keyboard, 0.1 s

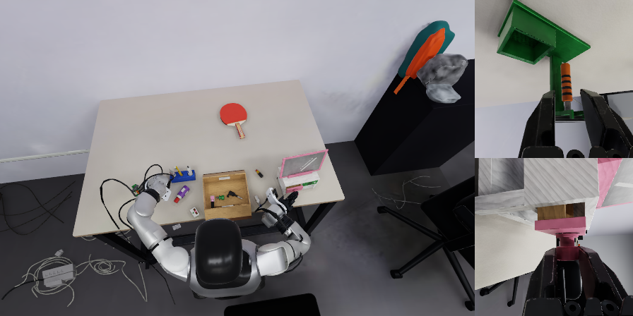R 235 983 439, 69 20 69, 24 -97 4, 20. L -412 977 456, -63 76 17, -26 -1 -97, 23. Camera 1051, -1 84 54, 100 1 0

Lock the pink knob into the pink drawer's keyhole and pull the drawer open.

R> f1 s4 i1 l3 x20
